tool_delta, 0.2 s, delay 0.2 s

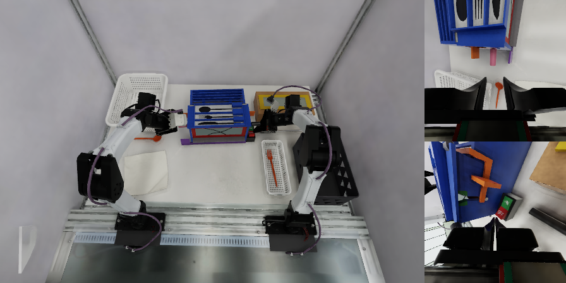R 203 873 581, -77 56 29, 63 71 30, 0. L -186 807 555, 55 74 38, 12 38 -92, 39. Camera 960, 0 86 51, 100 0 0

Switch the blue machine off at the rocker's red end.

R504491499504500498500 L518496502495507508499
